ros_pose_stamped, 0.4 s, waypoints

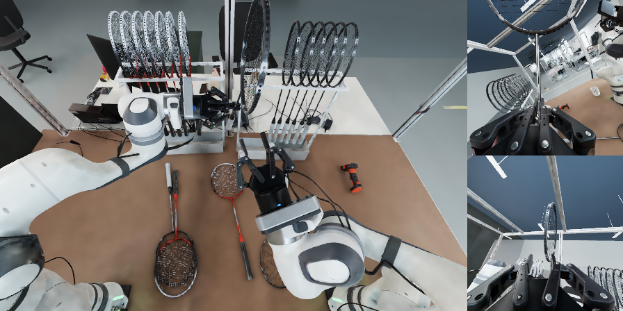R 298 -44 767, 76 34 55, 31 -94 15, 47. L 525 -11 662, 10 -99 -5, -87 -6 -50, 8. Camera 6 8 1116, 58 -2 -81, 1 -100 3
right_pose: {position: {x: 0.2977, y: -0.0438, z: 0.7666}, orientation: {x: -0.452, y: -0.141, z: -0.874, w: 0.106}}
right_gripper: {position: 0.0468}
left_pose: {position: {x: 0.5251, y: -0.0109, z: 0.6624}, orientation: {x: 0.393, y: -0.609, z: 0.612, w: 0.316}}
left_gripper: {position: 0.0082}

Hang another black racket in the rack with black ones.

right_pose: {position: {x: 0.3099, y: -0.0424, z: 0.7652}, orientation: {x: -0.458, y: -0.148, z: -0.871, w: 0.098}}
right_gripper: {position: 0.0459}
left_pose: {position: {x: 0.5143, y: -0.0201, z: 0.6794}, orientation: {x: 0.353, y: -0.610, z: 0.637, w: 0.312}}
left_gripper: {position: 0.0000}
